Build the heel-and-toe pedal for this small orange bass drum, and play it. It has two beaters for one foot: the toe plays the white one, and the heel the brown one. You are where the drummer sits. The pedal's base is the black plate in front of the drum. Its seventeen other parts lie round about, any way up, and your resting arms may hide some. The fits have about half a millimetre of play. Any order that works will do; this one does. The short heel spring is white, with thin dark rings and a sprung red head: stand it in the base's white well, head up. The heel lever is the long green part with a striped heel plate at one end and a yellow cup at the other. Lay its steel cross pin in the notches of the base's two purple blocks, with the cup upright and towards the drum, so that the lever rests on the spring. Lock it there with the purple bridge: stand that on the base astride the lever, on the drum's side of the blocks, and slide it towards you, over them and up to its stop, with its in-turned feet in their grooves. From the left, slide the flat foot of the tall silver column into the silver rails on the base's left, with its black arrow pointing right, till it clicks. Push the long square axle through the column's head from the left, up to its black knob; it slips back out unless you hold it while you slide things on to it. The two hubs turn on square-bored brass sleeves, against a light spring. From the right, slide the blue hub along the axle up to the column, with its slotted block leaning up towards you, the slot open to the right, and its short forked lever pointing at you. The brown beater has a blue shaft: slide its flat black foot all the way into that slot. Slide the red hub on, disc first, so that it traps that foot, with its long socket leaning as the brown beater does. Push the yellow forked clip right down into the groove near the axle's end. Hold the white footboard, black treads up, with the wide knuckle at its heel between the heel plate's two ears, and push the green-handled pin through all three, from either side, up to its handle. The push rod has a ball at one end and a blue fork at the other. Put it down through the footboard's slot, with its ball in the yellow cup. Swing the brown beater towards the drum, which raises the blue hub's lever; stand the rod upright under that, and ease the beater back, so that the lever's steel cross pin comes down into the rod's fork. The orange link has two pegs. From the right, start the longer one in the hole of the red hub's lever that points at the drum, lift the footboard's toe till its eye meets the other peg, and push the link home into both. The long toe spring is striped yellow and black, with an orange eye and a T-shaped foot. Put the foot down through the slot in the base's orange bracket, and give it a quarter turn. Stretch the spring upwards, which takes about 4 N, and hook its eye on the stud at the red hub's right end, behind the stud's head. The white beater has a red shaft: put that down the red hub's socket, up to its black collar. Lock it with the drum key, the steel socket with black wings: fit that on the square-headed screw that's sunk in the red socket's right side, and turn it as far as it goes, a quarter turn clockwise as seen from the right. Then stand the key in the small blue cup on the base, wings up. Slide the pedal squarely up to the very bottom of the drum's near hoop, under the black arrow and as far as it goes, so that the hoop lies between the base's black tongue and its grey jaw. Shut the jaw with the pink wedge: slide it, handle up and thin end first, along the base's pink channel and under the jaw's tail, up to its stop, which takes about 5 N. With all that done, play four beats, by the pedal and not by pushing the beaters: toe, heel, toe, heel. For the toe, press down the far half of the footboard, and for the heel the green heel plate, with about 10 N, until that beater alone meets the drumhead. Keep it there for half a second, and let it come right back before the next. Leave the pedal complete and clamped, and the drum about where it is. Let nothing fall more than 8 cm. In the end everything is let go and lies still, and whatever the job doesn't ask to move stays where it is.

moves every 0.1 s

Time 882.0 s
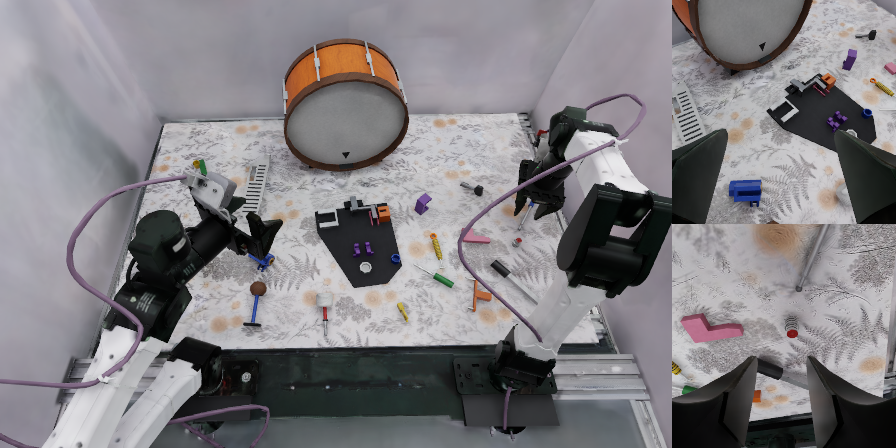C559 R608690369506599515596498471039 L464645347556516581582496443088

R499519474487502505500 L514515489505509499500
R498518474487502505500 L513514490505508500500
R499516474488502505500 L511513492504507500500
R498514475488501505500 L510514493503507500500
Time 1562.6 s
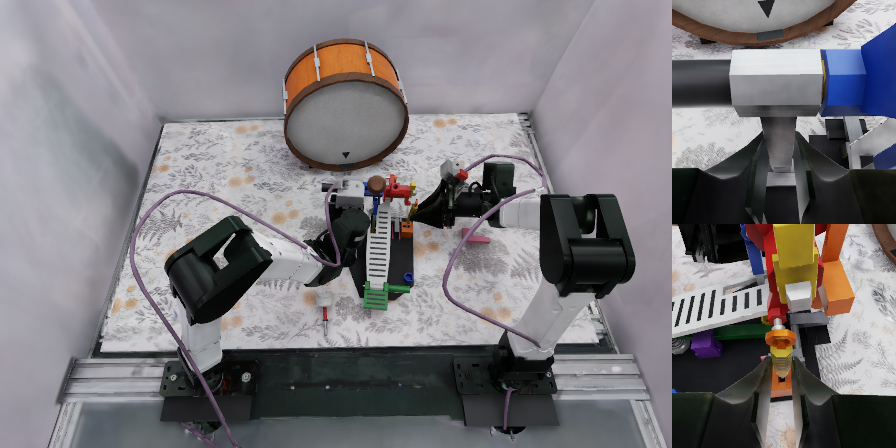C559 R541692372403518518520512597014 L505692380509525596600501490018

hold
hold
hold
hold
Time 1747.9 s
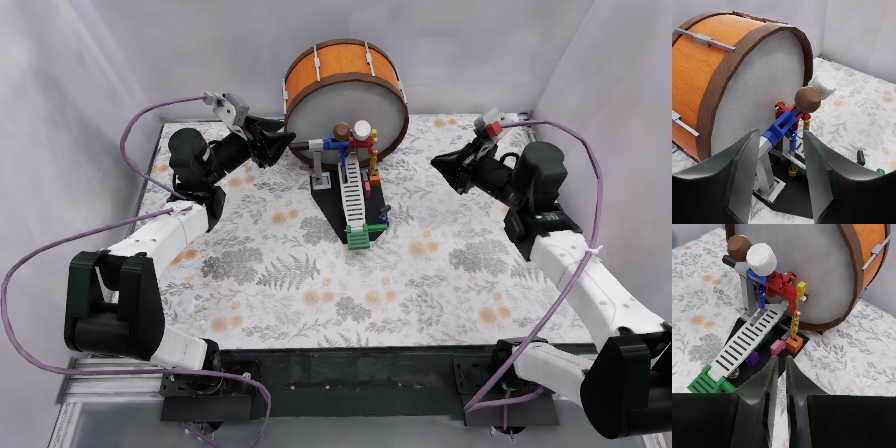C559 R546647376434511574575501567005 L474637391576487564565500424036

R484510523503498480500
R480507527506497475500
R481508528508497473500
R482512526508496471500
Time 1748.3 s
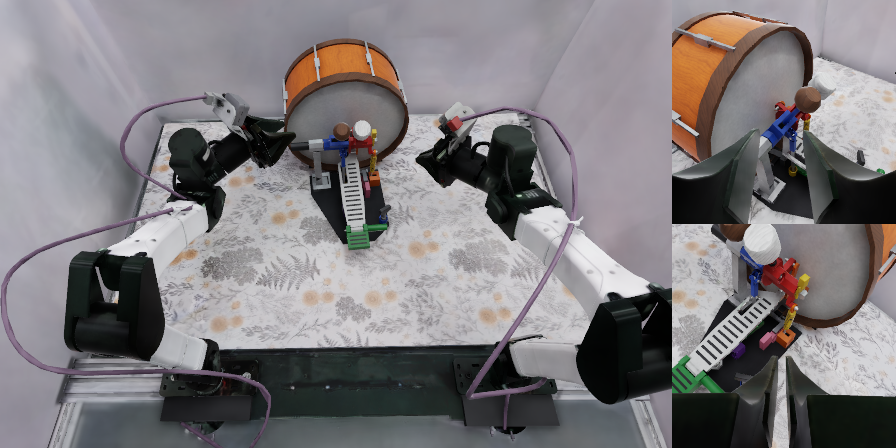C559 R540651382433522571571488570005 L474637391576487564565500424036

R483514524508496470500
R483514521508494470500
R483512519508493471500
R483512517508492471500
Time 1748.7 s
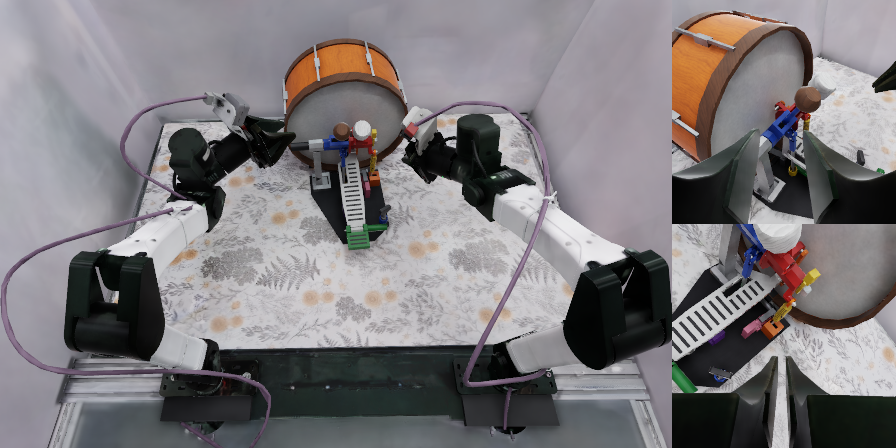C559 R533659388437539567558466574005 L474637391576488564565500424036

R482512516508491471500
R481513513508490472500
R481512511508489472500
R481512510508489472500
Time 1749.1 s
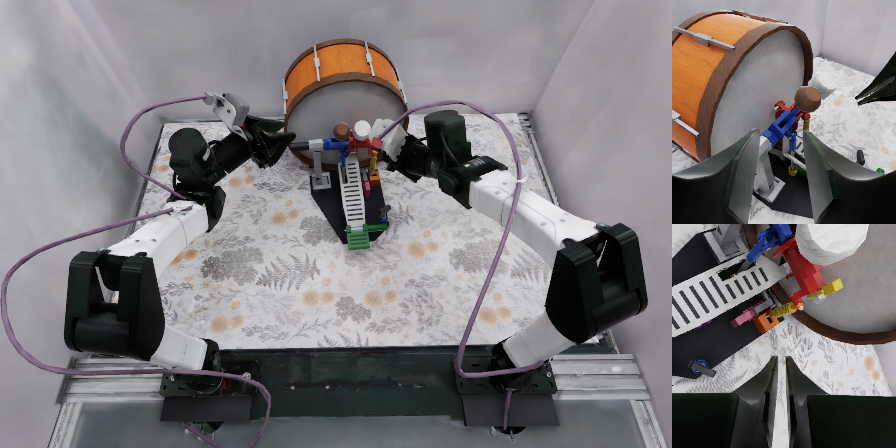C559 R527666391443552563540451577005 L474637391576488564565500424036

R480510509508488473500
R480510508508487473500
R480510507507486474500
R480512507507486474500
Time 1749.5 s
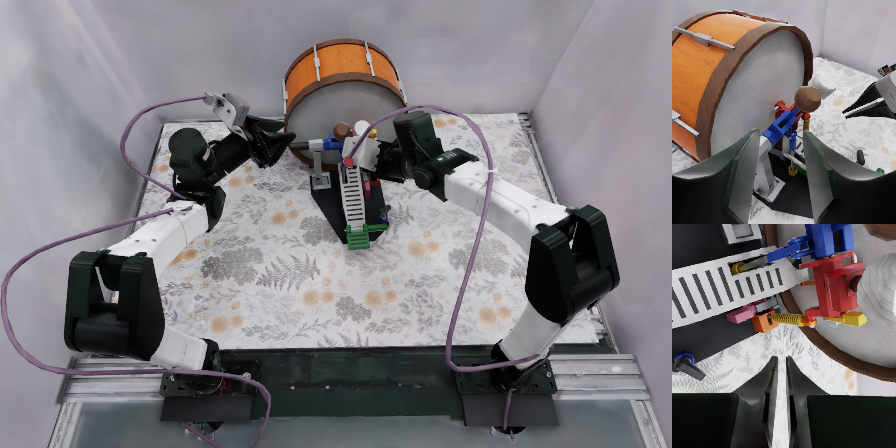C559 R521671393448562559520442579005 L474637391576488564565500424036

R478515507507485474500
R478520508506485476500
R478521510506486479500
R481519510505488482500
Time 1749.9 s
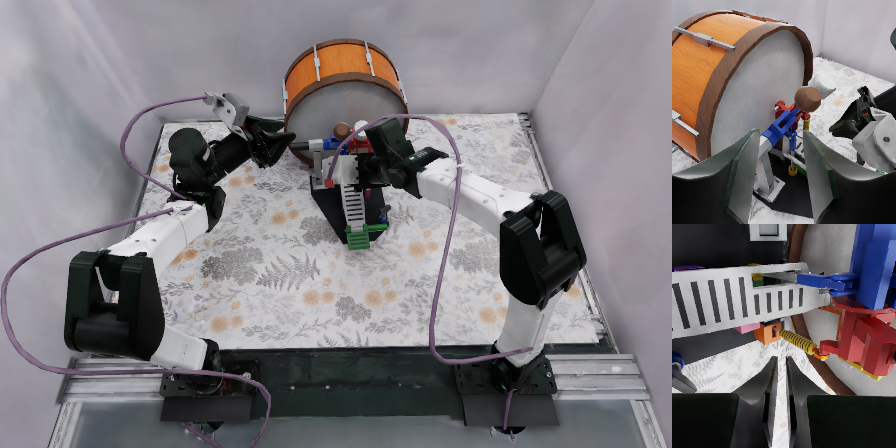C559 R514681395456572553492438578005 L474637391576488564565500424036

R487508509505492488500
R488502508505493491500
R488499507505494493500
R487500508505494493500
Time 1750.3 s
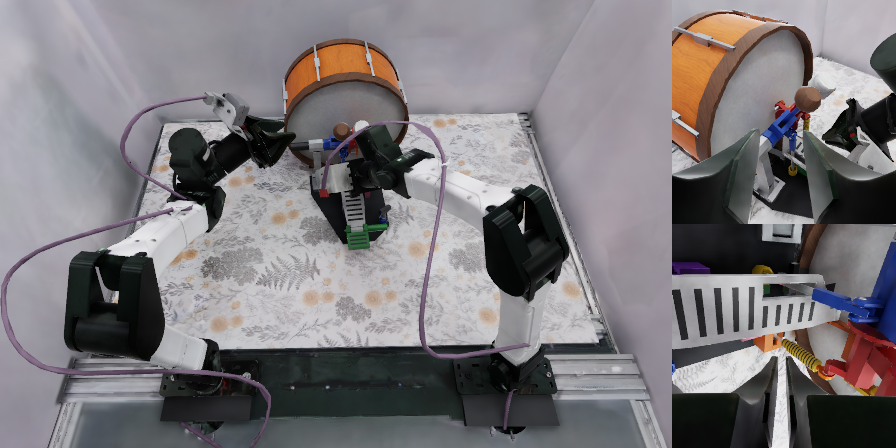C559 R512685396459575552483438577005 L474637391576488564565500424036

R486503506504494493500
R487503505504494494500
R489500505503495495500
R489498505504495496500
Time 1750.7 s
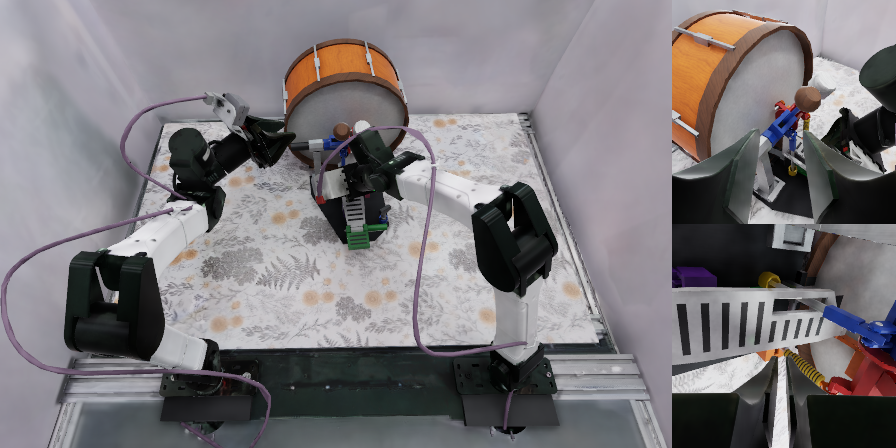C559 R510689397462577551476439575005 L474637391576488564565500424036

R488497506504496496500
R488498505503496496500
R489496504503496497500
R491494504503497498500
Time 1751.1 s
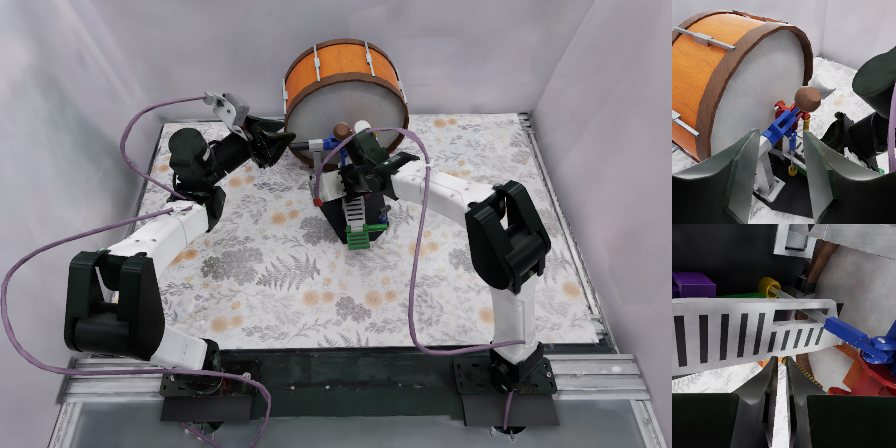C559 R509690397463578550473439574005 L474637391576488564565500424036

R494493503503498499500
R494492503503498499500
R493492503502498499500
R493492503502498500500
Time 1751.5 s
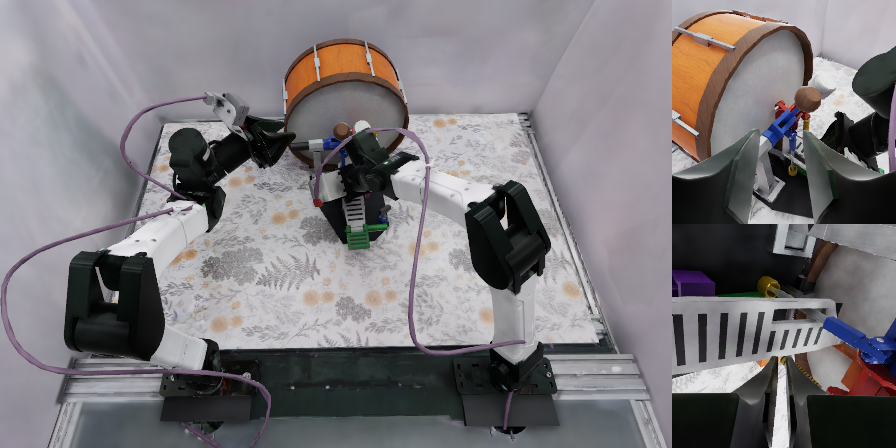C559 R509690398463578551471438573005 L474637391576488564565500424036

R494493502
R496497500
hold
hold
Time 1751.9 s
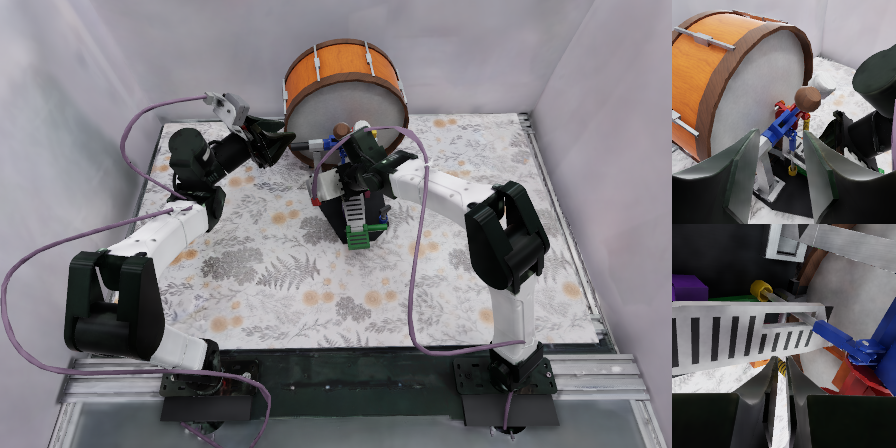C559 R507689398462577551470438572005 L474637391576488564565500424036

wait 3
R500504501
R500507500
R501510500
R501511501
R501512501
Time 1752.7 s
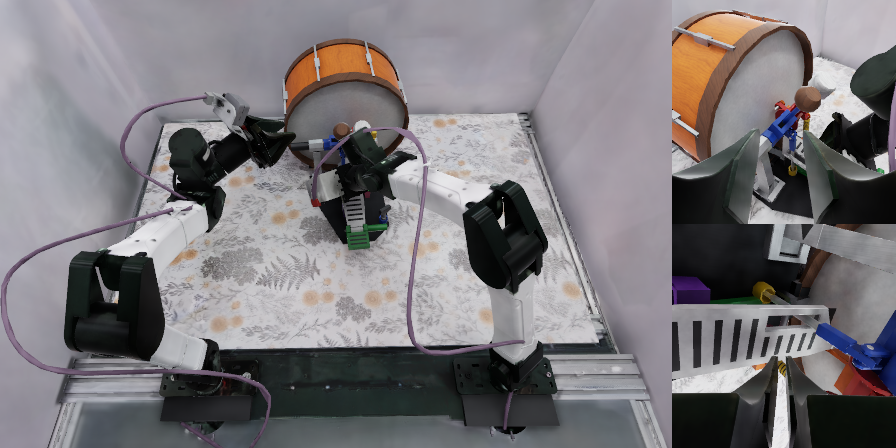C559 R507690398463578551470438573005 L474637391576488564565500424036

R501514501
R502516500
R502517499
R502514499
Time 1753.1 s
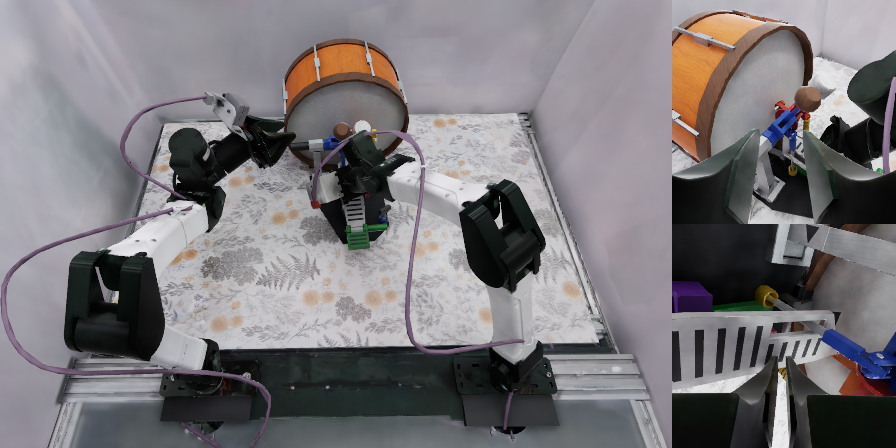C559 R507692398462577551470438572005 L474637391576488564565500424036

R502511499
R502508499
R502508499
R503508499
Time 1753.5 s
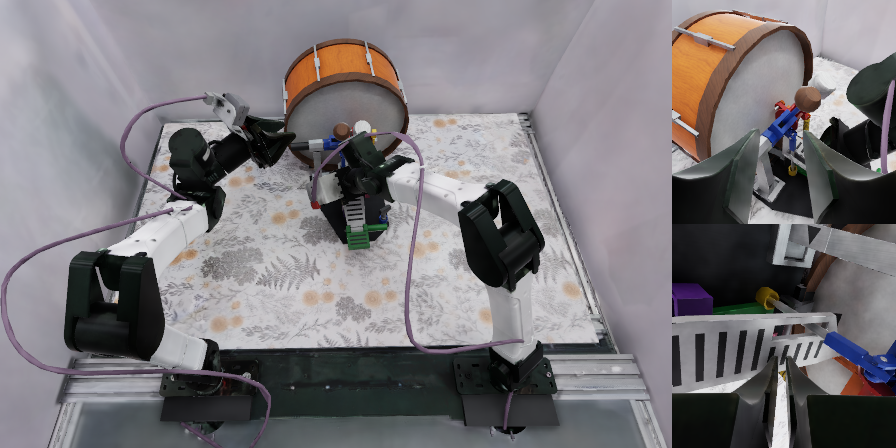C559 R507693398462577551470437572005 L474637391576488564565500424036

R503508498
R503507498
R503507497
R503506497
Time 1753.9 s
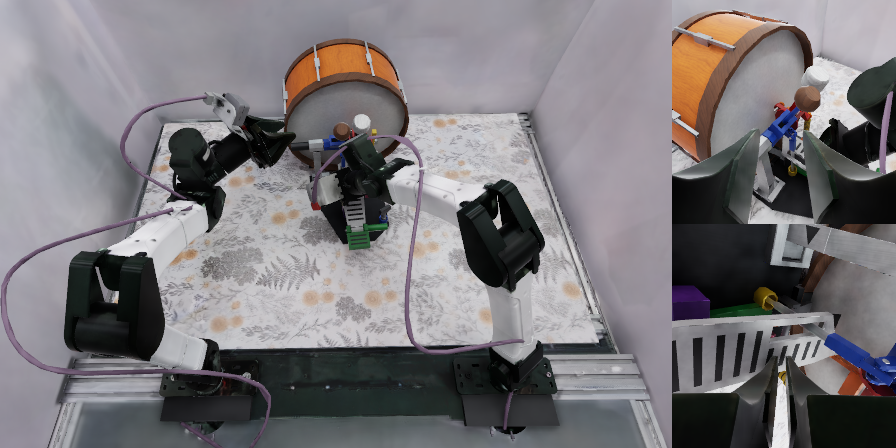C559 R507693399462576553471436571005 L474637391576488564565500424036

R503505497
R503504496
R503504497
R503504497
R503504497
R503504497
R503504497
R502504496
R502503496
R502506498
R502508499
R504517498496500498500
R504524497495500497500
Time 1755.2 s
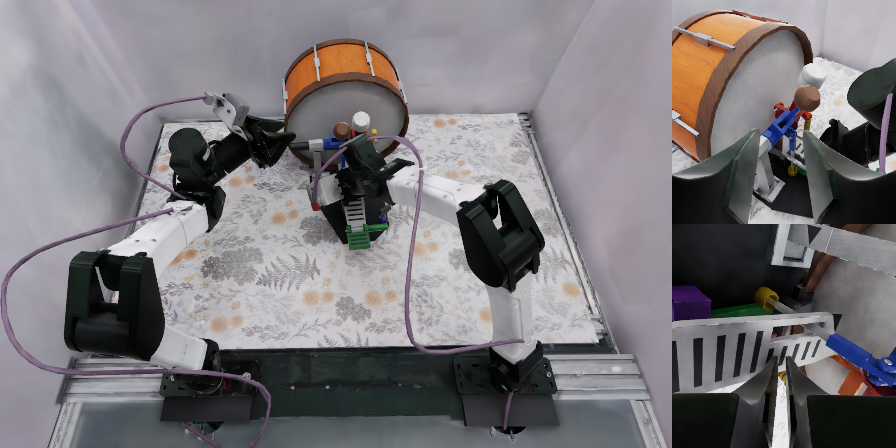C559 R507694399462576553471436571005 L474637391576488564565500424036

R504525496495500497500
R504530496494500497500
R505534496494500496500
R505536496493500496500
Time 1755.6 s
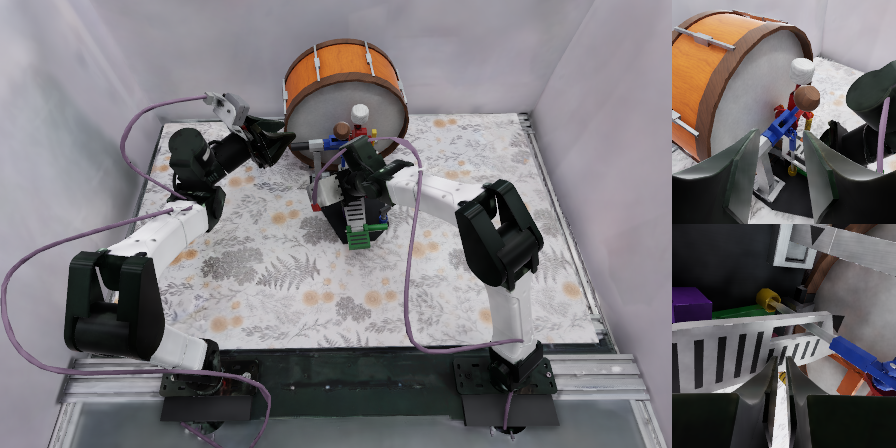C559 R507695399462576553471436571005 L474637391576488564565500424036

R505537495493500496500
R506537494493500496500
R506535494493500496500
R506537494492500496500
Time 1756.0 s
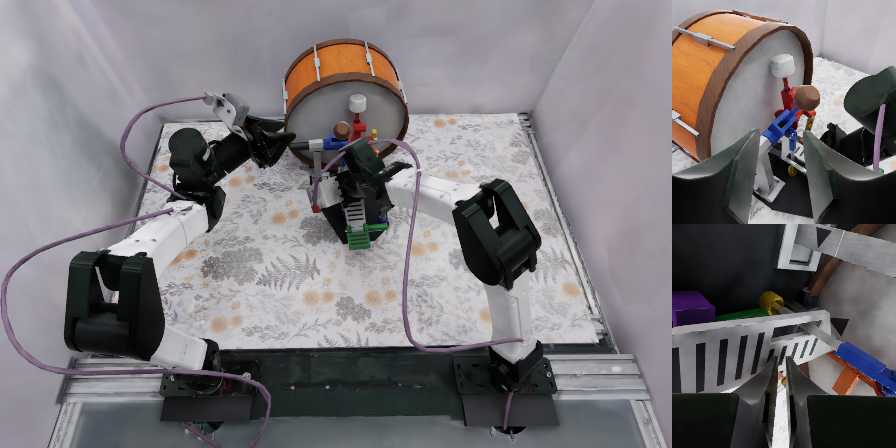C559 R507696399462576553470436571005 L474637391576488564565500424036

R507539494492500496500
R507541494491500495500
R507541493491500495500
R507541493491500495500
R507541493491500495500
R507541493491500495500
R507541493491500495500
R507541493491500495500
R507541493491500495500
R507541493491500495500
R507543493491500495500
R507545493491500495500
R508547493490500495500
R508548492490500494500
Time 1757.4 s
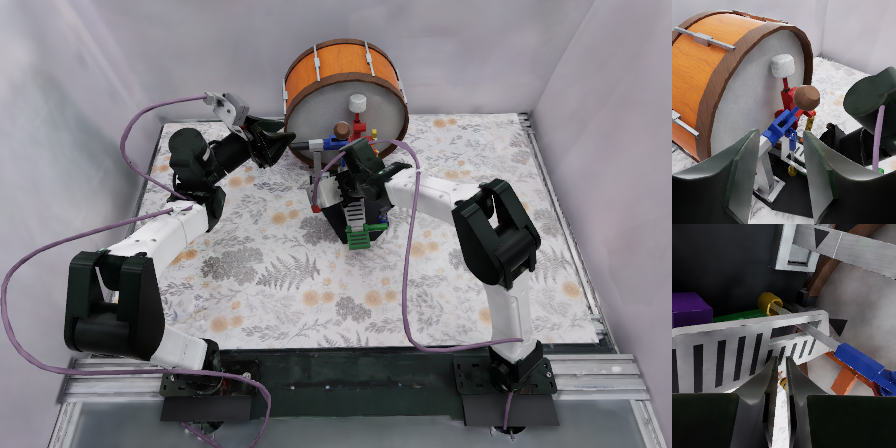C559 R506696400462575553471435570005 L474637391576488564565500424036

R509549491489500494500
R509548491489500494500
R509548491489501494500
R509548491489501494500
R509548491489501494500
R509548490489501494500
R509548490489501494500
R509548490489501494500
R508537490490501495500
R507526490492500496500
R505514491493500497500
R504503491495500497500
R503494491496500498500
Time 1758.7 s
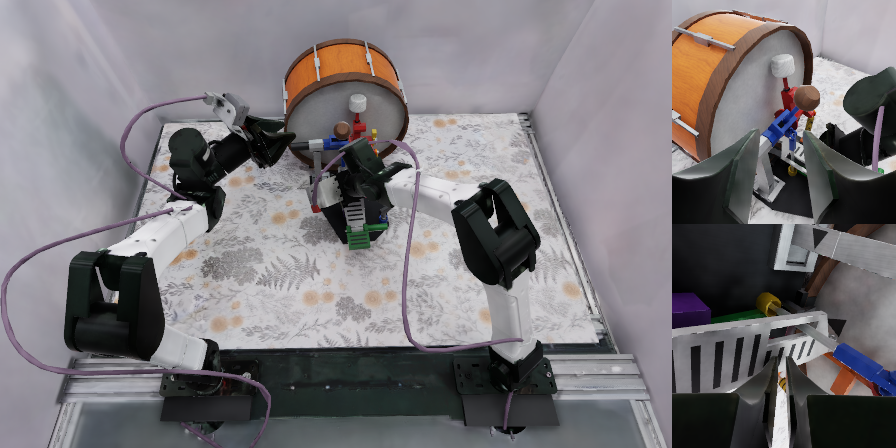C559 R506696400462575554471435570005 L474637391576488564565500424036

R501485492498500499500
R502483493
R502485493497501499500
R503481488497501499500
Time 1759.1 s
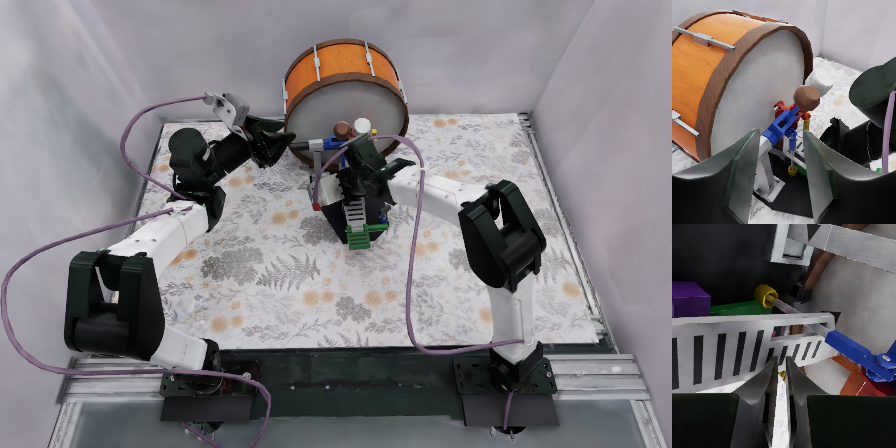C559 R507693399462576553470436571005 L474637391576488564565500424036

R502475482
R502468471498502500500
R500463463499502501500
R496460472502502503500
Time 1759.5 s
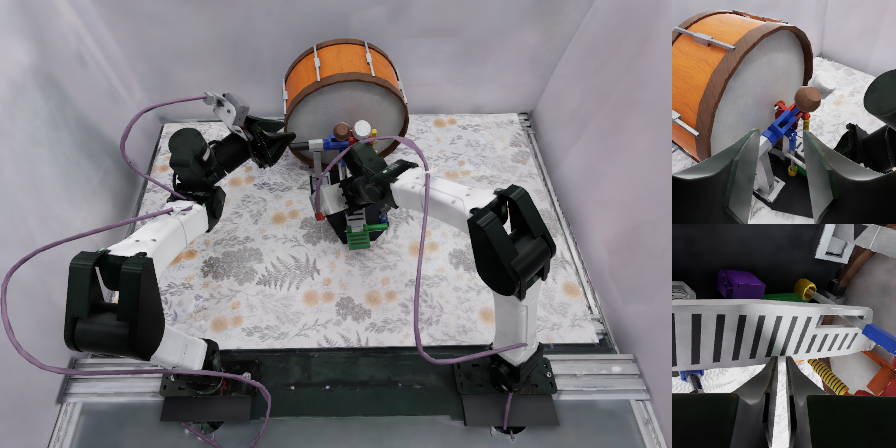C559 R510693388467583544466446577005 L474637391576488564565500424036

R492459474501506505500
R492463474499511505500
R493470481499511504500
R492471476497513504500
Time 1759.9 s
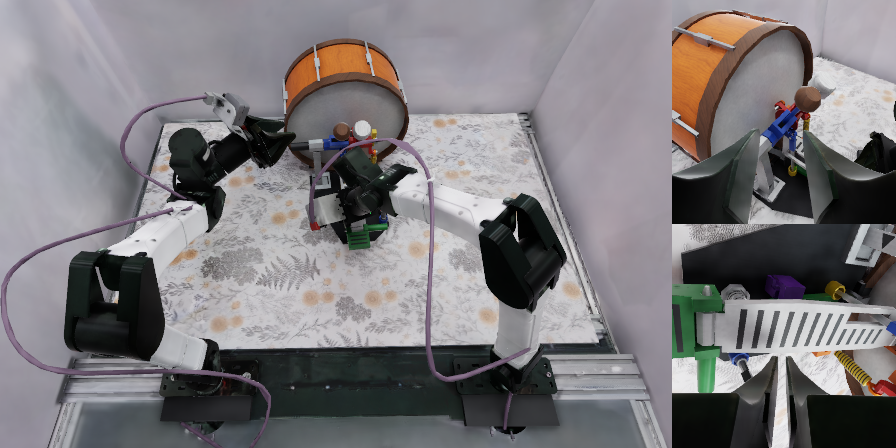C559 R510691378471587539469453582005 L474637391576488564565500424036

R491470474495515504500
R490466483498514505500
R487465479497515505500
R488469475495516505500
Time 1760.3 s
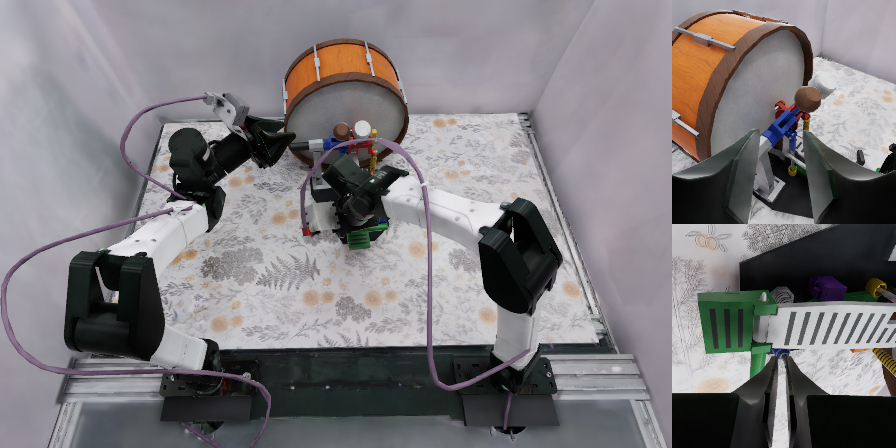C559 R510692366479593530478466591005 L474637391576488564565500424036

R489471481497514505500
R489480483497513505500
R489488487498511505500
R488488493501509505500
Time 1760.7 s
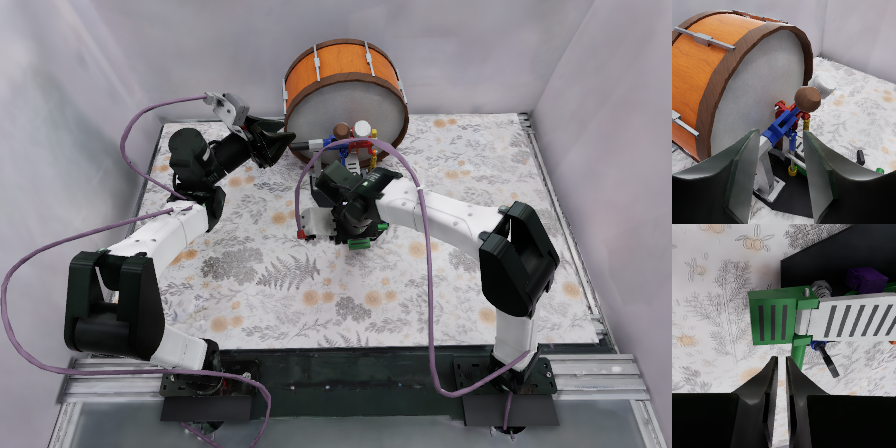C559 R511691358484596523488475596005 L474637391576488564565500424036

R486493500503506506500
R485498505505504506500
R486502508505503506500
R485503510506502506500
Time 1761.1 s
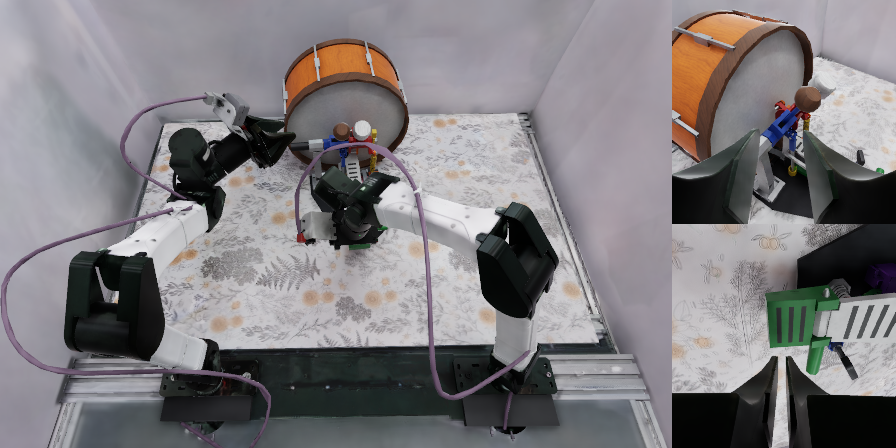C559 R512694355486597521491478597005 L474637391576488564565500424036

R482501512507501507500
R481498513508501507500
R481499513507500507500
R481499513507500507500
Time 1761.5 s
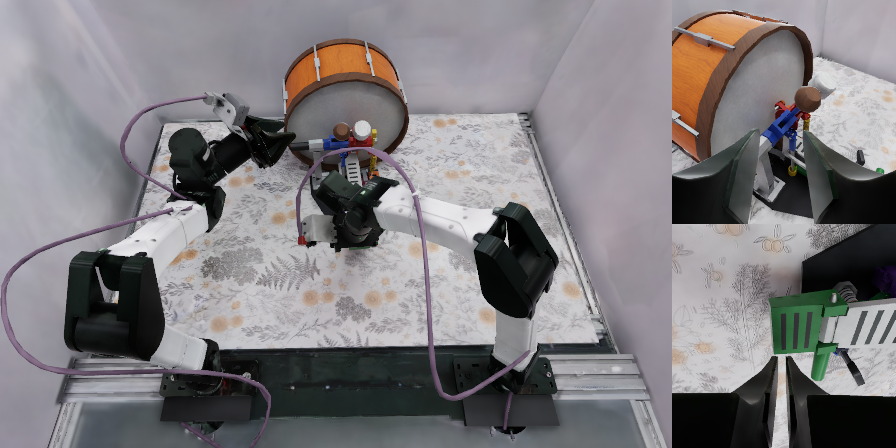C559 R512696355486597521492478597005 L474637391576488564565500424036

R481500513507500507500
R482500513507500507500
R481497514507500507500
R481494514507500507500
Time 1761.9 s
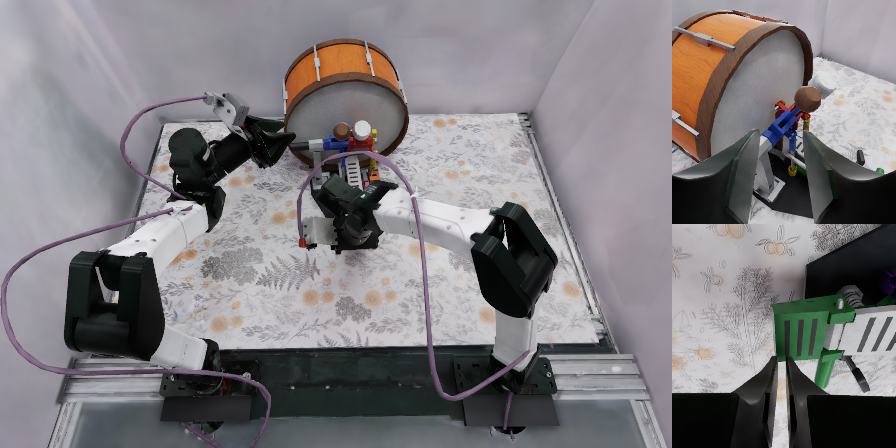C559 R512698355486597521492478597005 L474637391576488564565500424036

R481492514507500507500
R481492514507500507500
R482492513507500506500
R482492513507500506500
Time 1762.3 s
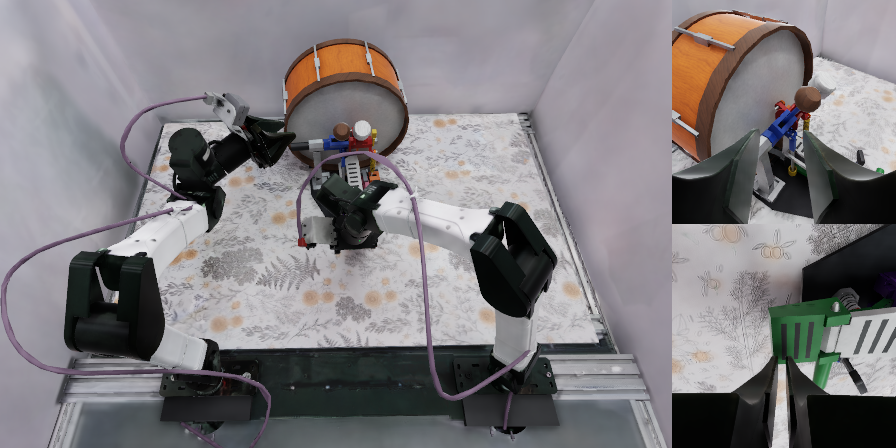C559 R512698355485596522492477597005 L474637391576488564565500424036

R483492512506500506500
R486492510505500505500
R490492508504501504500
R493493507503501503500
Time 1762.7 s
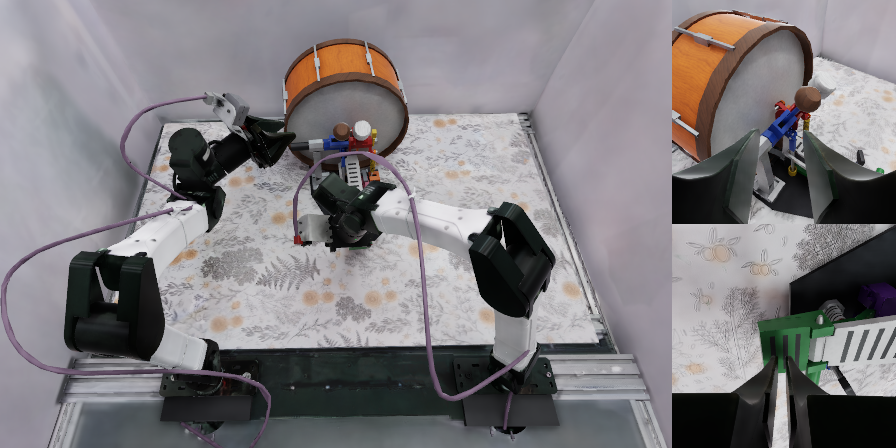C559 R508698357481595525493473596005 L474637391576488564565500424036

R496495504
R499497502
hold
hold
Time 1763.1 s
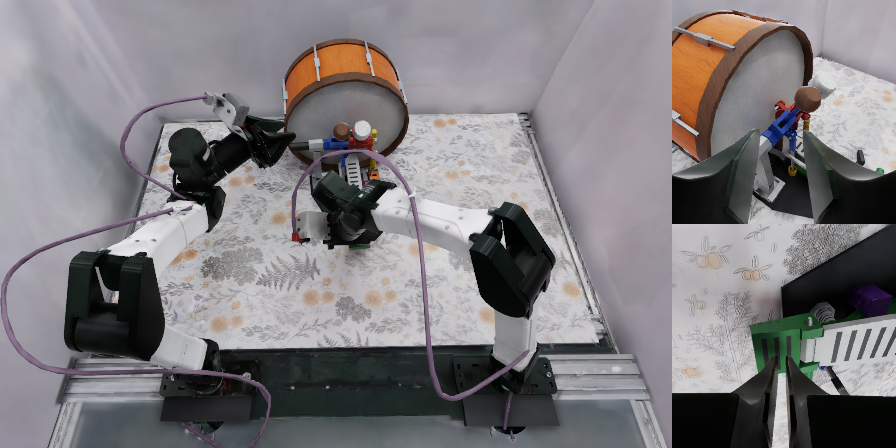C559 R507697358480594527494471596005 L474637391576488564565500424036

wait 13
R500501500
R501503500
R500506500
R500509500
R500514500
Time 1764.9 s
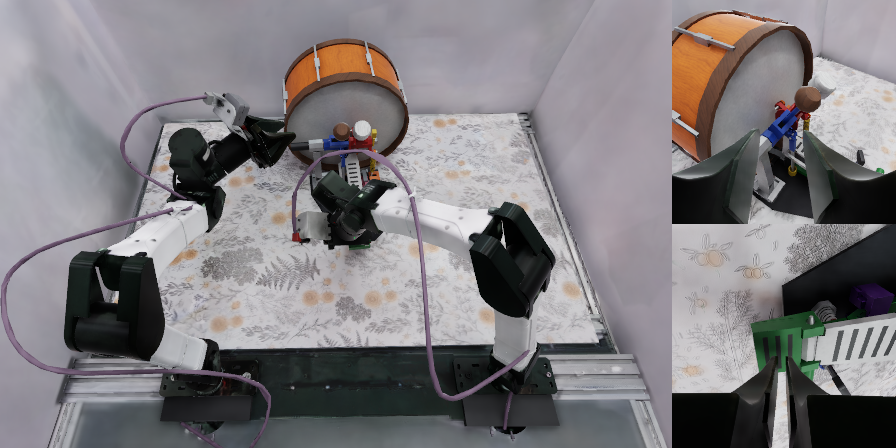C559 R507697358480594527494472596005 L474637391576488564565500424036

R500518499
R502527498499500498500
R503532496498500498500
R502528497
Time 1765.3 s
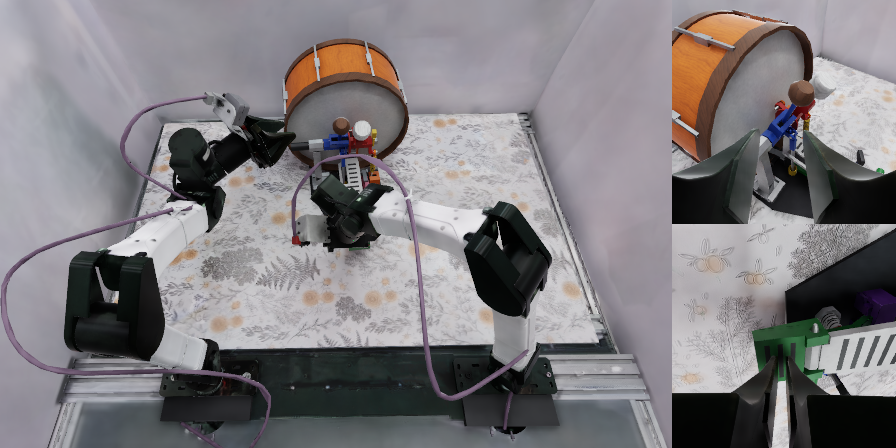C559 R507700358481594527493471596005 L474637391576488564565500424036

R503530497
R504533497497500498500
R504535497497500498500
R504535498497500498500
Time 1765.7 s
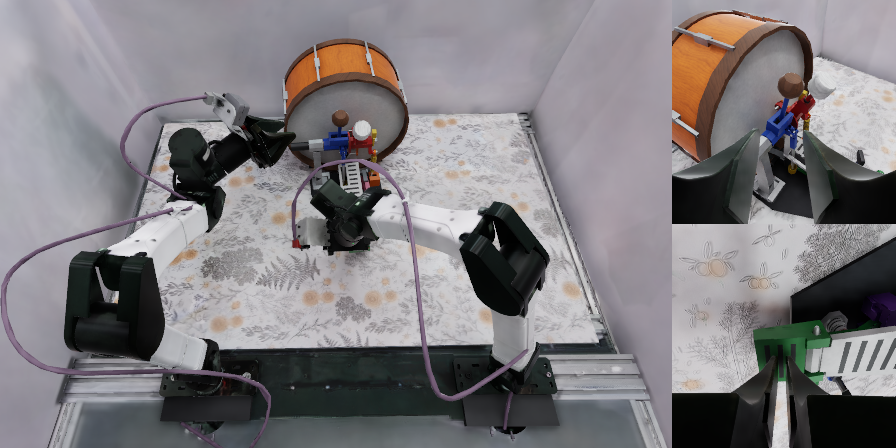C559 R507703358481595527493472596005 L474637391576488564565500424036

R504534498497500499500
R504530498
R504530499
R504530499
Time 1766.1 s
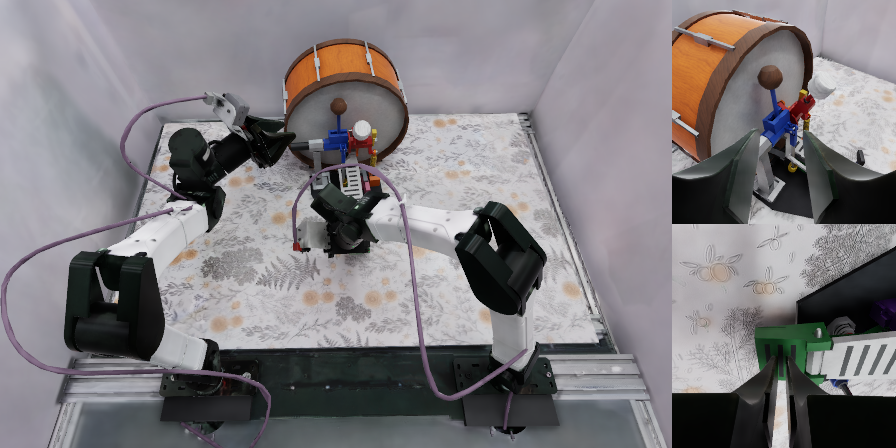C559 R507705357482595526493472596005 L474637391576488564565500424036

R504532498497500499500
R504530499497500499500
R504527499
R504526499
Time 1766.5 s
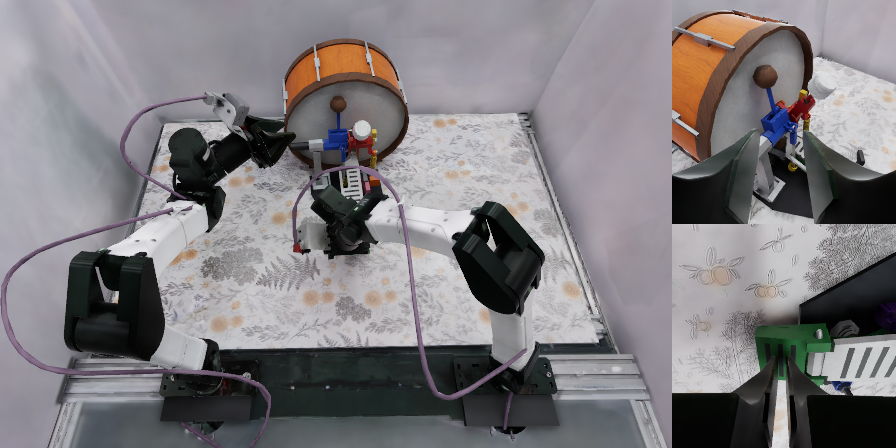C559 R507706357482595526493472596005 L474637391576488564565500424036

R504526499
R504526499
R504526499
R504526498
R504526498
R504528499497500499500
R504529499497500498500
R504530499497500498500
R504532499497500498500
R505532499496500498500
R504532499496500499500
R504531498496500499500
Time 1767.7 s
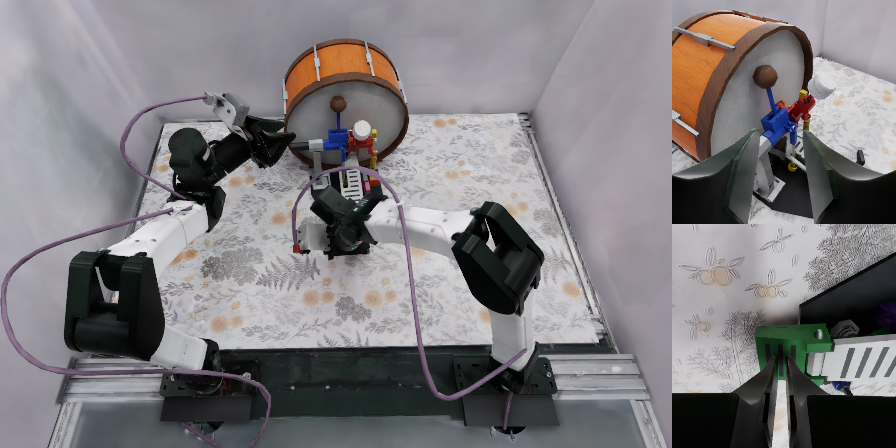C559 R507706357482595527493472596005 L474637391576488564565500424036

R503531497496500499500
R503531497496500499500
R503531498496500499500
R504531498496500499500
R504531498496500499500
R503521499497500499500
R503509500498500500500
R502502501
R502494502499500501500
R502489502
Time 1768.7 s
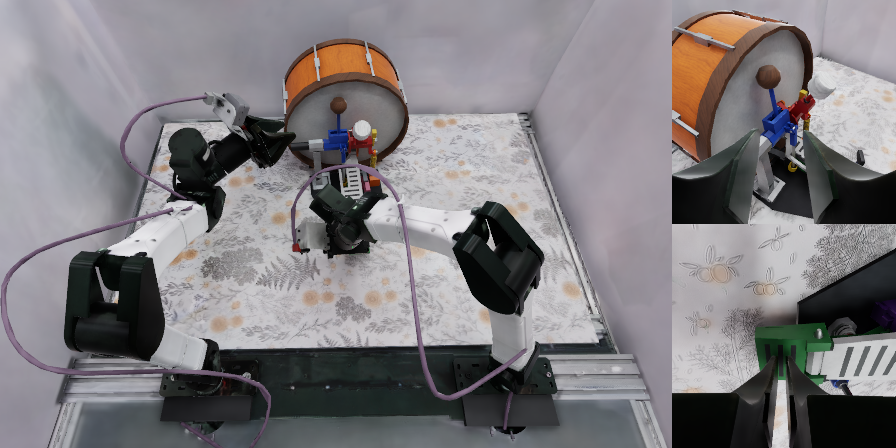C559 R507705357483595526492472596005 L474637391576488564565500424036

R502487502
R501484503500500502500
R501483503500500503500
R502484502
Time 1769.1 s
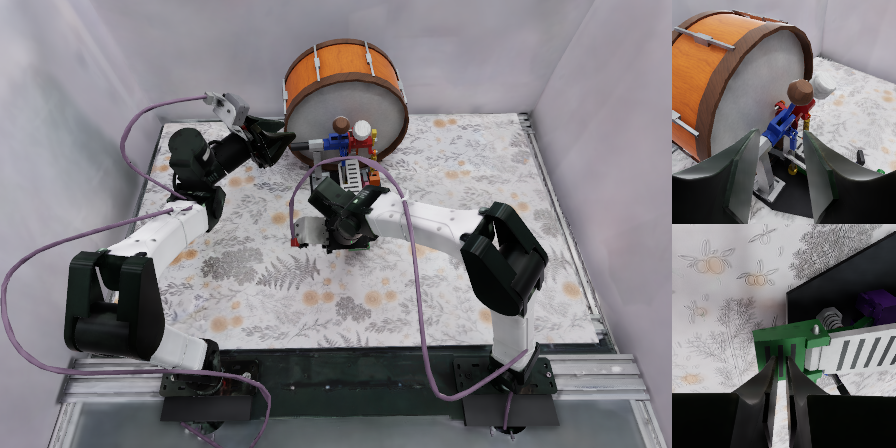C559 R507700358483595527493471595005 L474637391576488564565500424036

R502484501
R503478501500499502500
R502467504
R502465515505495503500
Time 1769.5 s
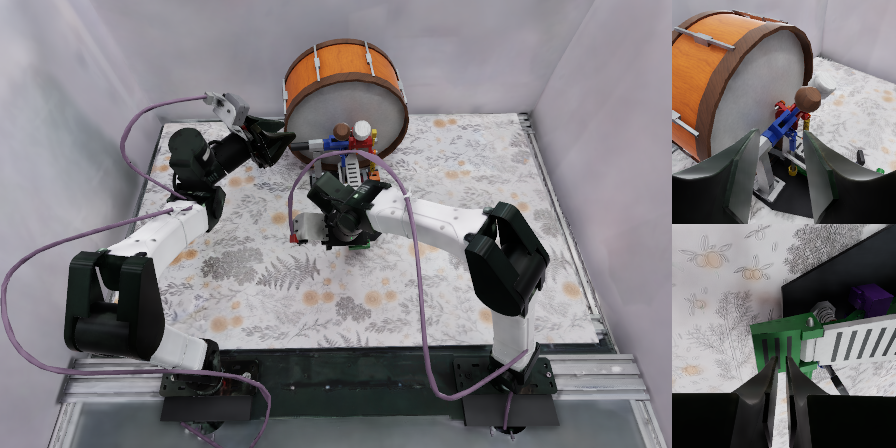C559 R506696359482594528493471595005 L474637391576488564565500424036

R503465524509492504500
R506473535514488504500
R505477544518485505500
R501479551522482506500
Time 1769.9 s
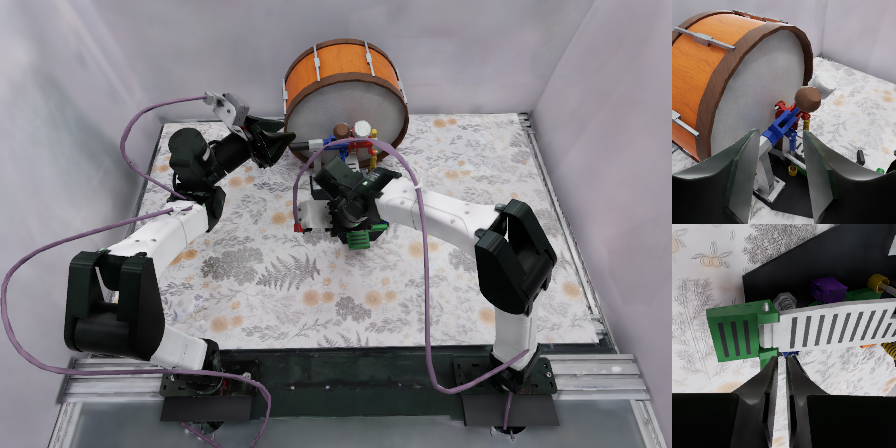C559 R508691366479592533487464593005 L474637391576488564565500424036

R500481553523481506500
R499483553523481506500
R496482553523482506500
R494483539518486506500
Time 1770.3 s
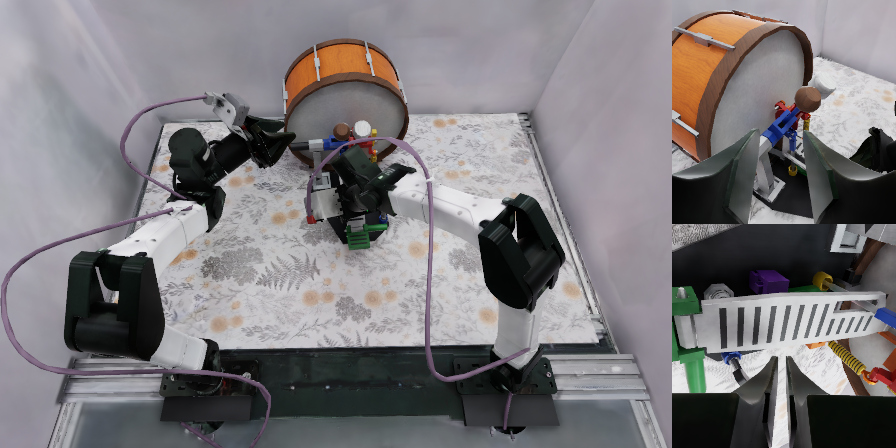C559 R510689382471584546476447581005 L474637391576488564565500424036

R492488533513488505500
R492496528509491504500
R492501524506492503500
R492506524505494503500
